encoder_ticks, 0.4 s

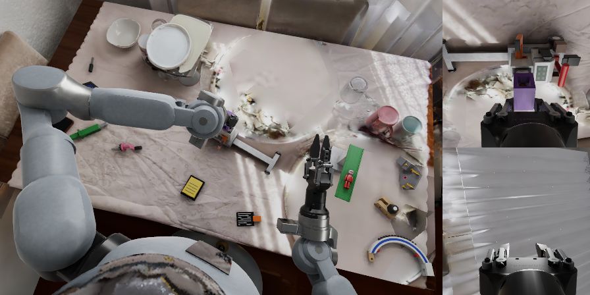R joints -72 41 -13 119 -50 -21 40, 445 -107 360, 82 36 44, -35 -29 89, 49. L joints 1 -35 58 -118 56 -19 69, 493 159 150, 50 -3 -87, 8 100 1, 34. Camera 100 -12 1011, 31 16 -94, 46 -89 0
1234,2514,1896,3402,1480,1807,2503,49,2055,1645,2708,710,2681,1830,2835,34

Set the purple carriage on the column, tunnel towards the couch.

1234,2514,1896,3402,1480,1807,2503,49,2067,1643,2714,716,2696,1844,2824,0
